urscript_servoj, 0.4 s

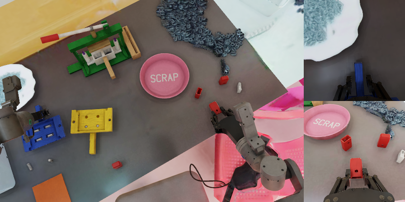R joints -47 12 15 -128 14 23 10, 336 -287 37, 86 10 -50, 12 -99 0, 25. L joints -64 50 78 -85 -123 41 53, 529 276 23, 39 2 -92, 5 -100 0, 32. Camera 168 -52 855, 32 -5 -95, -32 -95 -6
servoj([-0.8271, 0.2175, 0.2542, -2.2274, 0.2475, 0.4066, 0.1819]) # right
rq_move(166) # right
servoj([-1.1128, 0.8740, 1.3580, -1.4864, -2.1401, 0.7098, 0.9186]) # left
rq_move(144) # left

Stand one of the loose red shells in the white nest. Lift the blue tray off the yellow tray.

rq_move(255) # right
servoj([-1.1297, 0.8872, 1.3506, -1.5089, -2.1728, 0.7216, 0.9490]) # left
rq_move(127) # left
